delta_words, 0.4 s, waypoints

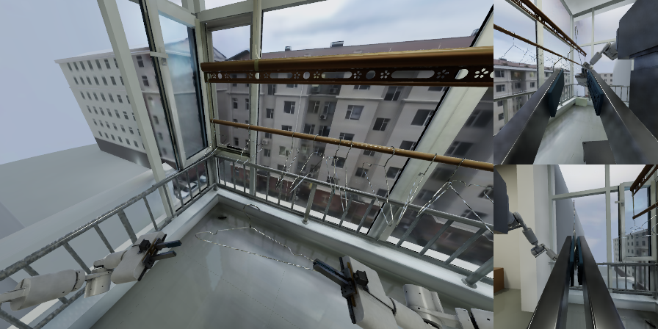R 199 444 246, -87 -41 29, 31 2 95, 2. L -237 491 326, 93 -35 -6, -6 0 -100, 28. Base. Camera 470, 0 47 88, 100 0 0

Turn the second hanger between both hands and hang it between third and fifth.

R left 3 up 5 away 10 tipaway 1 ccw 11 close 2 L left 9 down 4 near 13 cw 3 open 1 B500500501
